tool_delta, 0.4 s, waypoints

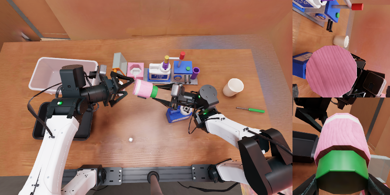R 34 586 241, -97 1 24, 23 -24 94, 45. L -76 533 241, 83 40 39, 36 -92 17, 85. Camera 801, -1 94 35, 100 1 0

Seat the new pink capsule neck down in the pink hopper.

R503503501500501499455 L488472536502492490501
